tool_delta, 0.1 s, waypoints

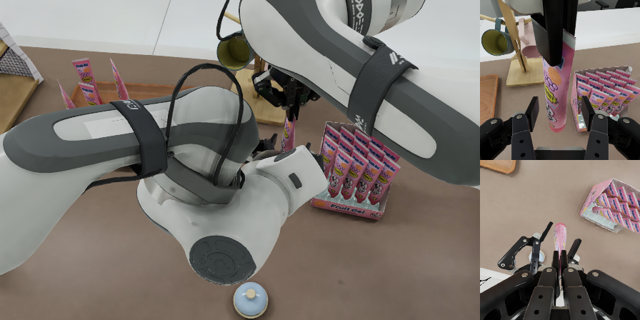R 79 513 449, 0 100 0, 98 0 19, 5. L 84 604 452, 31 49 81, 93 0 -36, 57. Camera 851, -1 82 57, 100 1 0

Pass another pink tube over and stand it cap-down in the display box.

R502502499500500501495 L500500500500500500501
